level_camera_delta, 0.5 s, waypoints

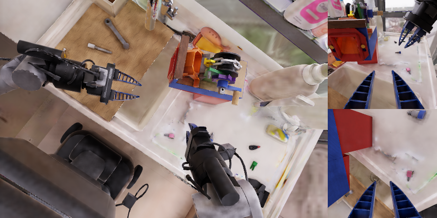R 180 610 -18, 2 87 49, -9 49 -87, 28. L 1 582 106, 97 17 -17, -18 -1 -98, 33. Camera 743, 15 98 8, 99 -15 0

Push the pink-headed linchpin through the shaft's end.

R467600466454500504499 L500500500500500500499
